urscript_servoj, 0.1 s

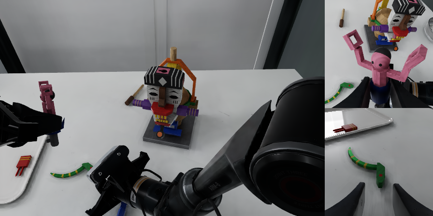R joints 57 125 -51 2 -49 -3, 287 120 35, 56 74 -37, 81 -59 6, 29. L joints -9 51 -37 -44 37 36, 243 156 239, 62 -51 -59, -46 -85 25, 23. Camera -2 -21 470, 76 1 -65, 0 -100 -1
servoj([0.9939, 2.1854, -0.8889, 0.0399, -0.8487, -0.0587]) # right
rq_move(180) # right
servoj([-0.1615, 0.8864, -0.6534, -0.7673, 0.6529, 0.6288]) # left
rq_move(196) # left

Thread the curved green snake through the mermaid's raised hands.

servoj([0.9936, 2.2253, -0.9553, 0.0595, -0.8226, -0.0652]) # right
rq_move(179) # right
rq_move(255) # left
